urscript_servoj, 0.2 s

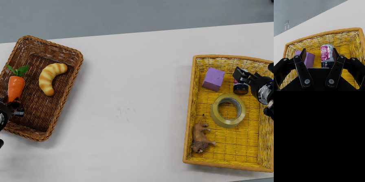R joints 88 -29 -59 67 -5 -12 11, 538 -336 112, 72 9 -69, -21 -92 -34, 70. L joints -61 47 10 -50 -92 14 11, 505 446 78, 62 -4 -78, 24 96 14, 31. Camera 99 56 1167, 35 -2 -94, -7 -100 0
servoj([1.5313, -0.5095, -1.0358, 1.1723, -0.0892, -0.2123, 0.1898]) # right
rq_move(51) # right
servoj([-1.0732, 0.8182, 0.1797, -0.8790, -1.6073, 0.2356, 0.1953]) # left
rq_move(165) # left

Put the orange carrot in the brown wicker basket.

servoj([1.4840, -0.4900, -1.0685, 1.0877, -0.1260, -0.2047, 0.2062]) # right
rq_move(48) # right
servoj([-0.9824, 0.7305, 0.1113, -0.7330, -1.5594, 0.2079, 0.2493]) # left
rq_move(255) # left
